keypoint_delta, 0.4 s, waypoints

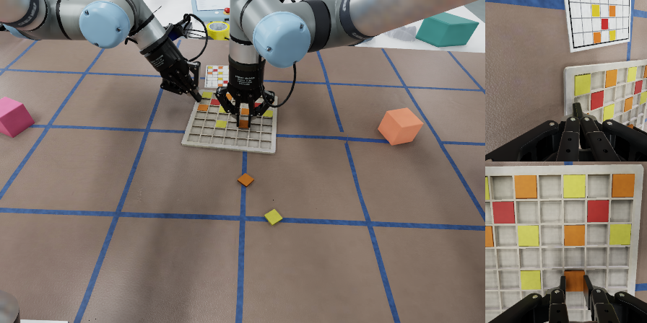R 20 476 559, 0 100 0, 99 0 -10, 25. L -105 479 659, 54 84 -5, 83 -55 -9, 0. Camera 500, 3 75 67, 100 -3 0

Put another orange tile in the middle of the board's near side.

R500503499525500498476500503 L500502499502498499495503500
